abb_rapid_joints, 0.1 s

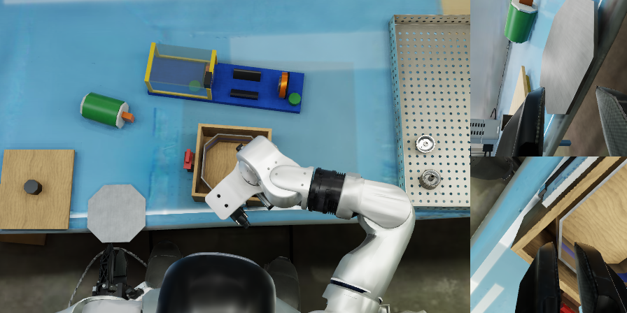R joints -92 -42 82 -17 8 35 77, 238 -31 92, -5 3 -100, 68 73 -1, 12. L joints 19 61 -75 -22 5 30 87, 102 207 16, 96 13 -23, -18 -33 -93, 32. Camera 81 -17 955, 24 2 -97, 10 -99 0
T_ROB_R: MoveAbsJ [-91.6,-41.6,81.8,-17.1,8.4,34.8,76.7], vmax, fine, tool0;
T_ROB_R: g_MoveTo 12.1;
T_ROB_L: MoveAbsJ [19.3,60.6,-75.3,-22.2,5.3,30.0,86.6], vmax, fine, tool0;
T_ROB_L: g_MoveTo 31.9;

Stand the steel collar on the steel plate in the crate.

T_ROB_R: MoveAbsJ [-93.9,-41.8,85.1,-16.0,11.0,34.0,74.3], vmax, fine, tool0;
T_ROB_R: g_MoveTo 11.6;
T_ROB_L: MoveAbsJ [20.1,54.2,-73.9,-12.2,10.9,34.8,89.7], vmax, fine, tool0;
T_ROB_L: g_MoveTo 30.9;
